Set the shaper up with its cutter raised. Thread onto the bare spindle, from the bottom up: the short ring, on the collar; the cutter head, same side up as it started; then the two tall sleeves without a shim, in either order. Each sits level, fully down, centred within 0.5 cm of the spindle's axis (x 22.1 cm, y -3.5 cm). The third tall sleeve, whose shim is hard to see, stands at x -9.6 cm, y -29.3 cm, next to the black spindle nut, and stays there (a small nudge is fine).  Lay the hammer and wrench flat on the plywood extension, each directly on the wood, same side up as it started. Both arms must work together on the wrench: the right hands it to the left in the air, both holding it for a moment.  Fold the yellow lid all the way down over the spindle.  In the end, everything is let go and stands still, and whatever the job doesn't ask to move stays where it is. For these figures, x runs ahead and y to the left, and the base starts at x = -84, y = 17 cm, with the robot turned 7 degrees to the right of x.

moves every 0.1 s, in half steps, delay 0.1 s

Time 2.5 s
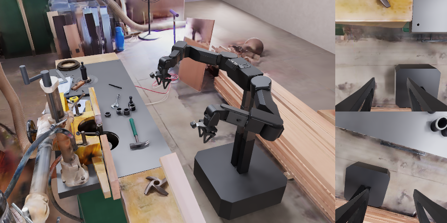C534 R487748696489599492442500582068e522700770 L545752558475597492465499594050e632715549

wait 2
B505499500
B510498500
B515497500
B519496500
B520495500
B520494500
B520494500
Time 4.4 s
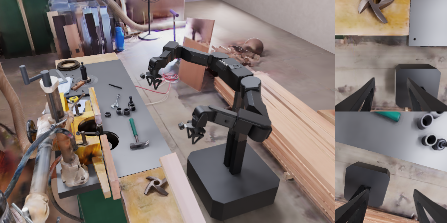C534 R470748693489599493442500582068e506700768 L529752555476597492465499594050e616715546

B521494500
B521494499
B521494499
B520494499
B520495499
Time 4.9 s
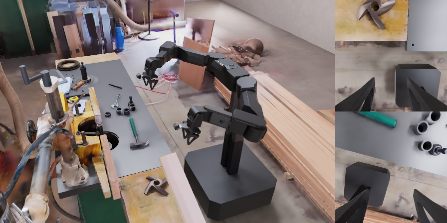C534 R463748693489599493442500582068e499700767 L522752554476597492465499594050e609715546

B520495500
B520495500
B520494499
B520494499
B520494499
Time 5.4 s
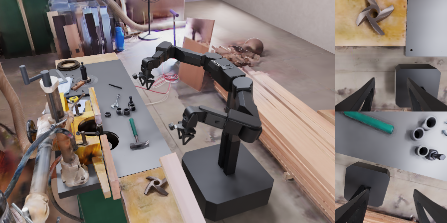C534 R458748692489599493442500582068e494700767 L517752554476597492465499594050e604715545

B521494499
B521495499
B521495499
B520495499
B520494500
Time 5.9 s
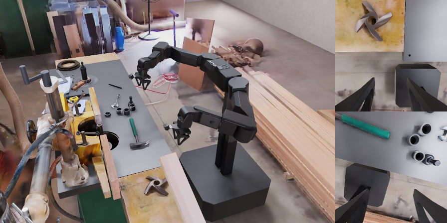C534 R452748692489599493443500582068e488700766 L510752553476597492465499594050e597715544

B520494500
B520494499
B520494499
B520494499
B520494500
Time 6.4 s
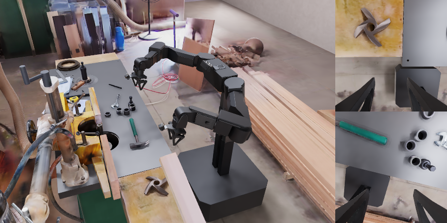C534 R445748691489599493443500582068e481700766 L503752553476597492465499594050e590715544

B520494499
B520495499
B520495499
B520495499
B521494500
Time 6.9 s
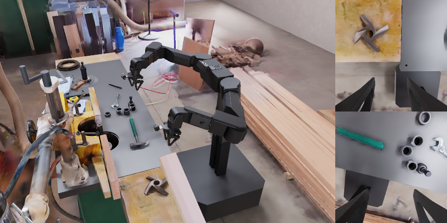C534 R439748690489599493443500582068e475700765 L497752552476597492466499594050e584715543

B521494500
B521494499
B521494499
B520494499
B520494499
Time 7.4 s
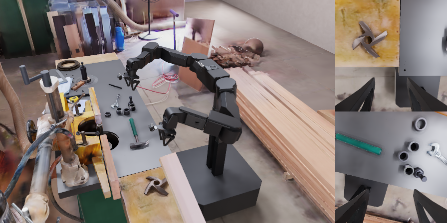C534 R433748690489599493443500582068e469700764 L491752552476597492466499594050e578715542

B520495499
B520495499
B520495500
B520494499
B520494499
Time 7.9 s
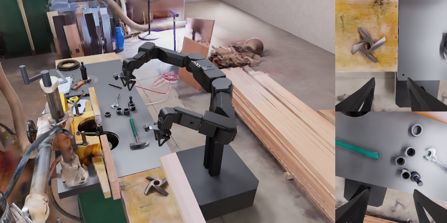C534 R426748689489599493443500582068e462700764 L484752551476597492466499594050e571715542

B520494500
B520494499
B520495499
B521495499
B521495499
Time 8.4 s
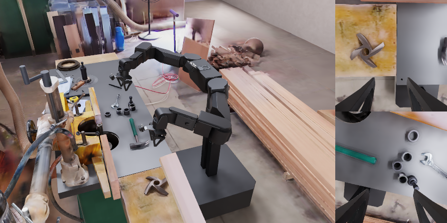C534 R421748689489599493443500582068e457700763 L479752550476597492466499594050e566715541

B521494499
B520494500
B520494500
B520494499
B520494499
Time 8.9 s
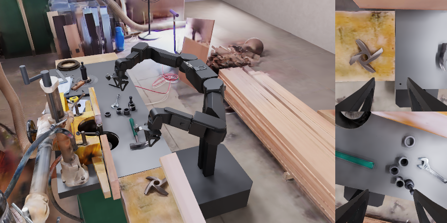C534 R414748688489599493443500582068e451700763 L472752550476597492466499594050e559715540

B520494499
B520494499
B520495499
B520495500
B521495500
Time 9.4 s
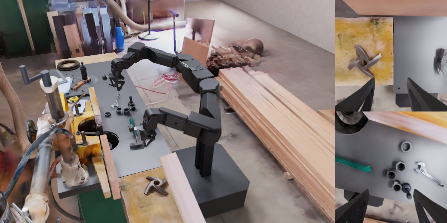C534 R408748688489599493443500582068e444700762 L465752549476597492466499594050e553715540

B516496499
B511497499
B506498500
hold
hold
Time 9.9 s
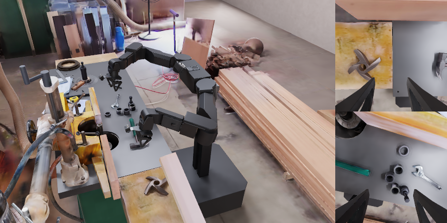C534 R404748688489599493443500582068e440700762 L462752549476597492466499594050e548715539

hold
B506498500
B511498500
B510498500
B509499500
B506499500
hold
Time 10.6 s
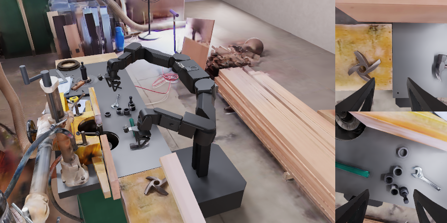C534 R402748687489599493443500582068e439700761 L460752548476597492466499594050e547715539

hold
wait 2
L509510493500506506500
L517520483500512511500
L542536466501518515508
Re508466496 L549536458500522523508e601488502
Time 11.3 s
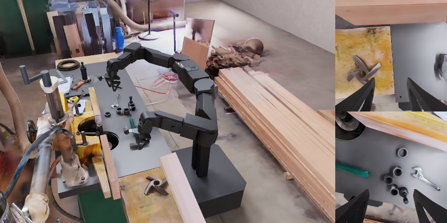C534 R402748687488599493443500582068e438700761 L460756547469595494474498597051e551716538

Re508458494 L543524469500510513506e571484504
R496488505 L542528471499512510507
R499490496 L529532479500526523507
R501502496e508466495 L541536468503510510500
R496522501494502504500e508470501 L548536449502504507507
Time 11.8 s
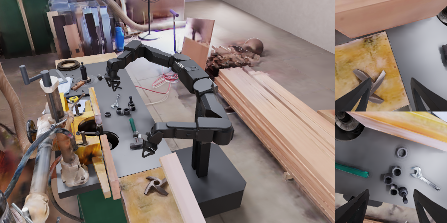C534 R402749687490599491443501582068e439696761 L469765539453588502494495600063e568714540

R487532512495506513500 L535534462501520522506
R500532511496504505500 L541538462501508509500
R505554517495504509500 L546536451499502504507
R496574518489508517500 L530526464498516516507
R507584522491506512500 L540538459500512511500
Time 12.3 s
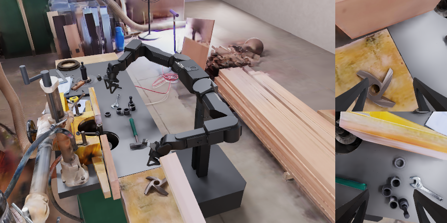C534 R396756687472595486449498586068e440698762 L474771536438578514515494599073e575712541

R507582522491506512500 L547542447499508508507
R501576515488508517500 L539536450497512514507
R505572517489508513500 L539536452498510512500
R506574519489506513500 L542538449498510512507
R500568513488506517500 L540534453499512515506
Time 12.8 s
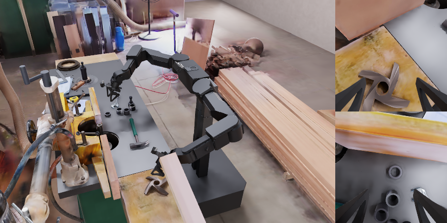C534 R393771691457588481456497590068e440709767 L481779529432569523529497596080e576712541

R505570517489508513500 L535536455500510511500
R511548510494504504500 L520524469
R508534507496502501500 L499526485499502502500
R499526502494502504500 L491528501501506504500
R500536506497502503500 L495536502
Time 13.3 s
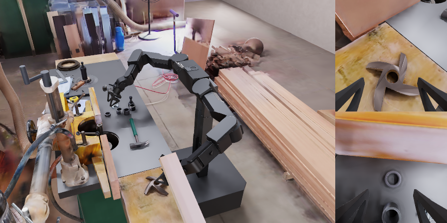C534 R392782692446581477460499592068e440719769 L487785521427563528536501593084e574713541

R502540507 L497530501502504501500
R497530508498504499500 L498522499
R495524507 L497520497500502500500
R501524504498502499500 L497518501499504502500
R499522502e502518501 L497520501
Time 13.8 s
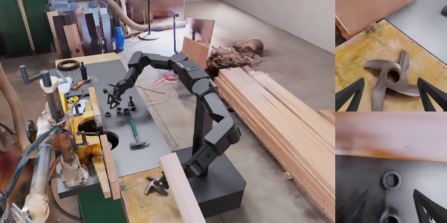C534 R391788694445580477461499592068e441723769 L487789521427561530538501592084e571715540

R499522502497502501500e502520501 L497522503500504500500
R500524500 L497518503
R503516499 L494512504
R503508499 L497508503
R503506499 L497506503
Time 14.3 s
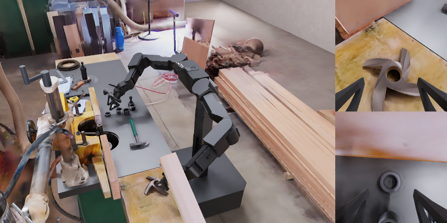C534 R390790694443579477462499592068e441726770 L487791521427561530539501592084e570716540

R503506499 L496508505
R503506497 L496506505
R503506499 L496504505
R504506499 L497504503
R502504501
R504506501
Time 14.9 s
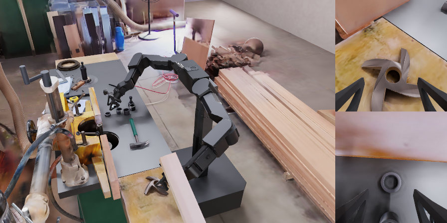C534 R390791694444579477462500592068e441726769 L486792521427561531540501592084e569717540

hold
hold
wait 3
R488524493
R477544487
R481544493
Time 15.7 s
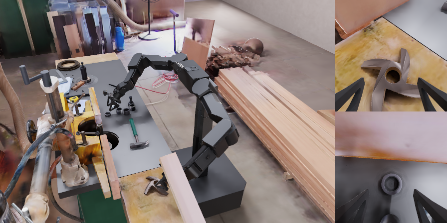C534 R388793692443578475461500592068e440726768 L486792521427561531540501592084e569717540

R492542504 L492516504
R494532506 L486528510
R494532504 L484534515
R500530500 L486526514
R499526502 L491518507
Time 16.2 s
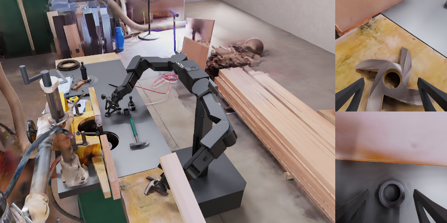C534 R386799691443579476462500592068e439730765 L484797523427561531540501592084e567719539

R501522504 L492514504
R501522504 L494512504
R501520503 L492512504
R501520503 L494514504
R503520503 L492514504
